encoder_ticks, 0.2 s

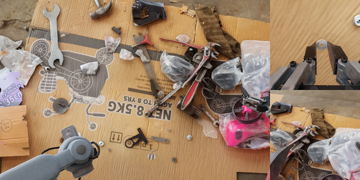R joints -95 54 38 107 28 -20 -13, 418 -322 250, 78 22 -58, 26 -96 -2, 101. L joints 69 -43 24 -105 -108 4 -65, 155 215 55, -1 5 -100, 50 -87 -5, 17. Camera 126 42 1218, 24 2 -97, 6 -100 0
971,2666,2476,3266,2371,1823,1904,101,2832,1559,2317,856,814,2097,1312,17

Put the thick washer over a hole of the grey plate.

971,2666,2476,3266,2371,1823,1904,101,2788,1477,2329,833,824,2085,1214,10
